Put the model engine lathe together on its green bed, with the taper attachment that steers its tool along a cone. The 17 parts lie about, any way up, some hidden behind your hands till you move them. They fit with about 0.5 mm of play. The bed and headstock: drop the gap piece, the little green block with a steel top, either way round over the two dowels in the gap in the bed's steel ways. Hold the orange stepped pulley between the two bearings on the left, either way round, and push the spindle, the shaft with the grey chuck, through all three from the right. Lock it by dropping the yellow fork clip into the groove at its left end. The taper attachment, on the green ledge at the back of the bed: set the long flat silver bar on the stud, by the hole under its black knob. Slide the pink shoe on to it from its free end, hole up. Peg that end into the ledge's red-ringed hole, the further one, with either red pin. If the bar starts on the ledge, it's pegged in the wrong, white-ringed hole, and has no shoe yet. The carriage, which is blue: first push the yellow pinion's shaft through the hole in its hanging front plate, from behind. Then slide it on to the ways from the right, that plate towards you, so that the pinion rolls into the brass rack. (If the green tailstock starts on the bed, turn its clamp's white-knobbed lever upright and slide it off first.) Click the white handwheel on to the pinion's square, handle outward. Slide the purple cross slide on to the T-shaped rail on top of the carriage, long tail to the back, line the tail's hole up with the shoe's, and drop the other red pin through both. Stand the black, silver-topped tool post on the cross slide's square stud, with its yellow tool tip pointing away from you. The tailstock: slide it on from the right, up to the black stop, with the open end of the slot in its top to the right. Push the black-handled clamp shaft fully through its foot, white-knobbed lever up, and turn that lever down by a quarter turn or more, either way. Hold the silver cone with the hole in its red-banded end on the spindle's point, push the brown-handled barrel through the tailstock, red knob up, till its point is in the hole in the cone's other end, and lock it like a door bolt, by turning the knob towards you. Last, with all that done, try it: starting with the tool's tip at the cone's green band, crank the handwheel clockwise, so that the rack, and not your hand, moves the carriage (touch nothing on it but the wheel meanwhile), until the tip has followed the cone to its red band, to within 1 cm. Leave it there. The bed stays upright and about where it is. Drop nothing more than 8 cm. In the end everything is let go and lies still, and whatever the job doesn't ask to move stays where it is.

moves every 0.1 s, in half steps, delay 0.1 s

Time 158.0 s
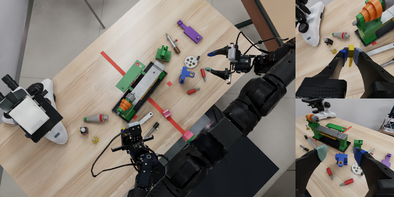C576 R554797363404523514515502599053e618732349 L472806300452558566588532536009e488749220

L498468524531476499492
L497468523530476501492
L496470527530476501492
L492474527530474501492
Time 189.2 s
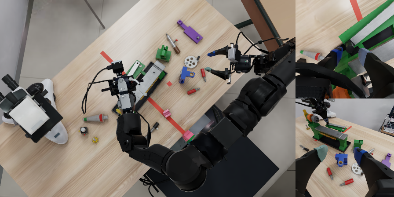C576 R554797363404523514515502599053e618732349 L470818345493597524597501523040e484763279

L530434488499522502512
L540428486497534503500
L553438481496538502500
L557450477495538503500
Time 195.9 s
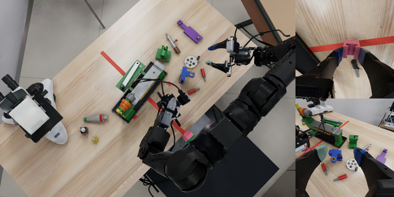C576 R554801373408537514516503599053e618731349 L518842323504600506552503415028e498778270

R441450509498498480500 L483472512518494487490
R442450499502494478500 L489470514520494485490
R439454490503492474500 L492466514522494482490
R443454488502492481500 L488470511520494485490
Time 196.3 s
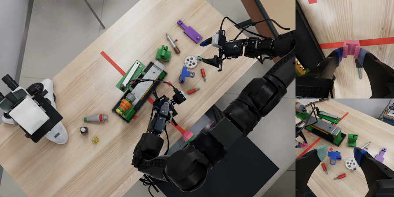C576 R545795373415551511515502599053e617725350 L516837325513597519556509418028e493776264

R444454486500496484500 L487472510520494485490
R441456481497498482500 L490468512522492482490e471480469
R442454479497496488500 L485472509518494487490e472478475
R448460481485506503500 L482466513523494485490
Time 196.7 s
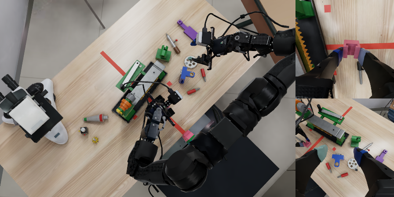C576 R535788370424565508512502599053e618725349 L514831327524591533562512422028e489774258

R456468485473516512500 L482456519529492480490
R460472483469518513500 L478454518530490478490
R459472480470520515500 L480456515530490478490
R461474479469520513500 L482456516530490478490e485478470
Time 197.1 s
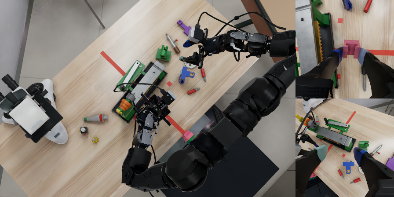C576 R526781368421561506524522595053e617736349 L512822331536576554569518429028e485770251

R464482474464518512500 L479456517530490478490e484478475
R464484474461516517500 L479458514529490477490
R462480474461512517500 L476458517529490477490
R462476480461506517500e445606466 L476458517529488477490
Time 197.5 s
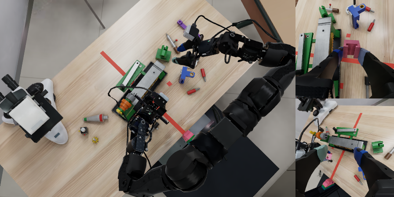C576 R520779362418557499531546583053e613755344 L509812334544555571576520438028e484767246

R467478484461500517500 L477460515529488477490
R467480487462498518500 L477460515530490478490
R468482485461498517500 L476460514530490478490
R468482482461498517500e425560465 L476460514529488477490
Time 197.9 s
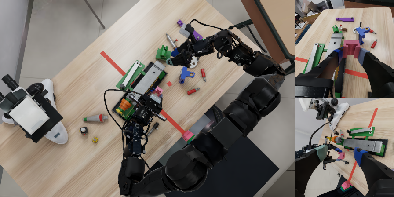C576 R515776358414548486526566570053e603769339 L506804337546533582582519446028e485767244

R470484483461498517500 L477458515529488477490
R470488483461498517500 L479458517529490477490
R471492482460498514500 L478456518529490477490
R466506465467498512500 L477460515526490477490
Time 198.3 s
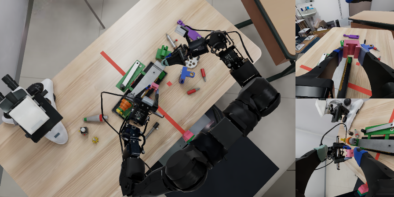C576 R509774354410533471516586548053e590778332 L502794340543504590589514457028e487769245

R465516457477498510500e453526447 L482466513523490480490
R473522457483498505500e456522446 L486474512520492485490
R486510476489500504500 L484472510520494485490
R495504493 L483470512521492483490
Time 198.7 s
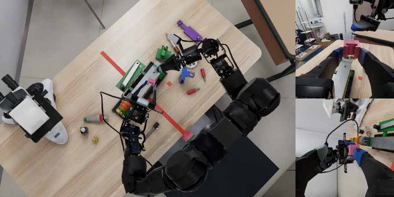C576 R503776347409524467511592537053e583782325 L500788342538485591592509463028e488772247

L484474510518492484490
Re483504489 L489484507510496490490
Re482504488 L491488505508496493490
L491484505511496493490
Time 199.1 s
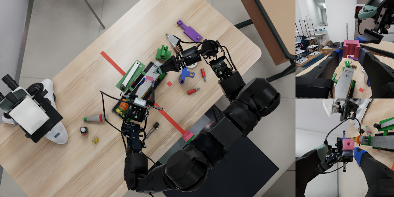C576 R503777347409524467511592537053e581782323 L498784344534474590594505467028e490774250

L492482507512496492490
L489486507509496492490
L488486506509496492490
L489484507509496492490
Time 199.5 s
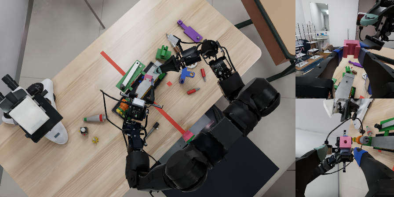C576 R503777347409524467511592537053e580783323 L497781345530466589595502469028e491775251

L492488504507498495490
L495494503
L494498501
L496496502
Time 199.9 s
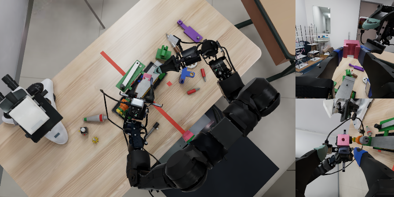C576 R503777347409524467511592537053e580783322 L496780345528463589595500470028e492775252

L497496500
L496496502
L497496500
L499496502
hold
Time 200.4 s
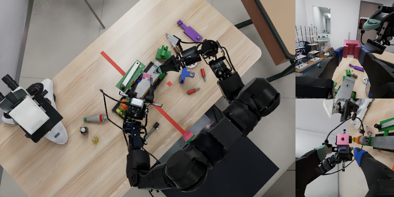C576 R503777347409524467511592537053e580783322 L496780345528463588595501470028e492775252

hold
R488504498500500500495
R478508495500500500495
R475508493
R479506494
R484504495
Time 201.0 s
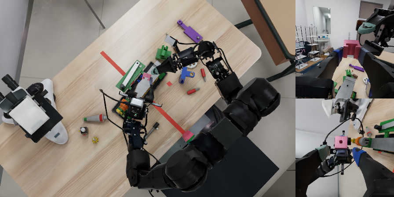C576 R500779347409525467512592537049e578783322 L496780345528463588595501470028e492775252

R484502495
R485502493
R485504493
R487504494
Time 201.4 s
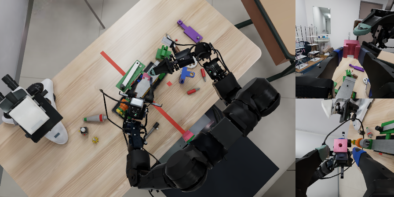C576 R497779346409525467512592537049e576783322 L496780345528463588595501470028e492775252

R491502495499500502468
R496500499499500502468
R498500499500500500481
R498500499500500500490
